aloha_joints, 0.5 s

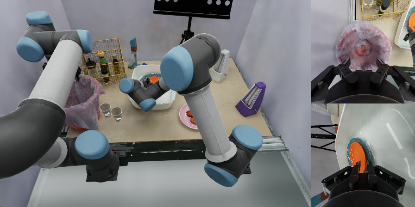R joints -137 -55 111 -164 -134 155, 473 84 52, 63 -36 -69, -60 34 -73, 20. L joints -178 -117 119 -92 -90 -1, 295 453 288, 0 0 -100, 6 -100 0, 85. Camera -386 72 867, 67 -3 -75, -5 -100 -1
[-3.108, -2.041, 2.073, -1.605, -1.567, -0.021, 1.00, -2.389, -0.954, 1.939, -2.866, -2.341, 2.709, 0.24]

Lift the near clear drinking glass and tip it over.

[-3.108, -2.041, 2.073, -1.605, -1.567, -0.021, 0.99, -2.403, -1.120, 1.950, -2.686, -2.208, 2.706, 0.71]
